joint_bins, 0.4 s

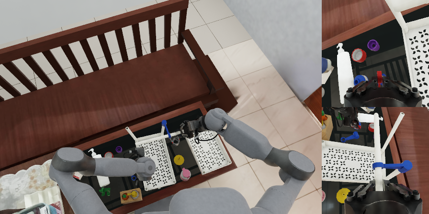R joints 1 44 -46 94 13 -18 -55, 487 -33 276, 10 54 -83, 94 22 25, 16. L joints -12 -52 93 -109 -130 -6 -79, 372 247 124, 28 40 -87, 12 -92 -38, 9. Camera 65 52 1461, 44 -1 -90, -3 -100 -1

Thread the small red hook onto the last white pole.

128 128 128 128 128 128 128 0 120 106 162 145 143 147 138 0
